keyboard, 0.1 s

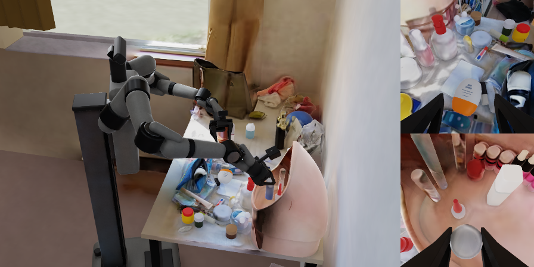R 261 1052 1232, 68 70 21, 30 -1 -95, 30. L 102 1115 1572, 11 48 -87, -99 0 -12, 54. Camera 1287, 0 56 83, 100 0 0

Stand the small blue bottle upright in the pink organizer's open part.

R> d2 f5 s4 e1 x11 L> a1
